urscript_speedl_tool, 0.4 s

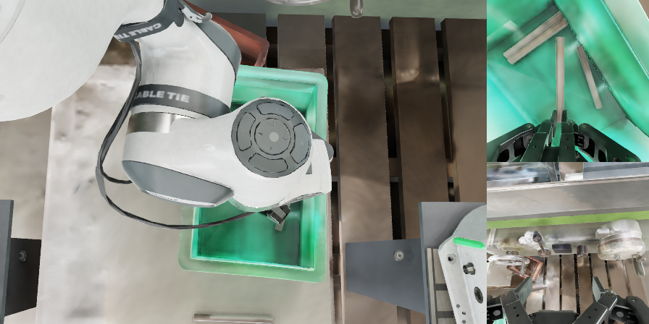R 486 342 345, -2 87 49, 100 4 -4, 89. L 42 742 83, 0 100 -3, 78 -2 -63, 12. Camera 809, 5 98 18, 100 -5 0

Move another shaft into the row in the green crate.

speedl(in_tool([0.000, 0.000, 0.000, 0.00, 0.00, 0.00]), a=5) # right
rq_move(0) # right
speedl(in_tool([0.019, -0.065, 0.018, 0.24, 0.01, 0.56]), a=5) # left
rq_move(254) # left
